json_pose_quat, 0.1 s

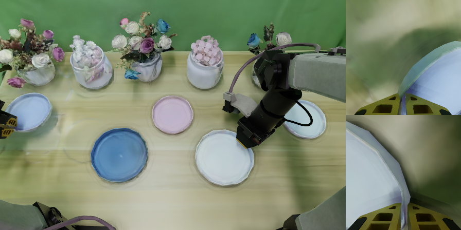R 241 -168 16, -18 21 -96, 63 -72 -28, 4. L 246 410 59, 24 -11 -96, 90 -35 27, 2. Camera 1 2 589, 48 2 -88, 3 -100 -1
{"right": {"position": [0.241, -0.168, 0.016], "rotation": [0.132, -0.927, -0.349, 0.045], "gripper": 0.004}, "left": {"position": [0.246, 0.410, 0.059], "rotation": [0.115, 0.819, 0.558, 0.070], "gripper": 0.002}}

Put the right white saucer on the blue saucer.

{"right": {"position": [0.248, -0.170, 0.040], "rotation": [0.128, -0.928, -0.346, 0.045], "gripper": 0.000}, "left": {"gripper": 0.000}}
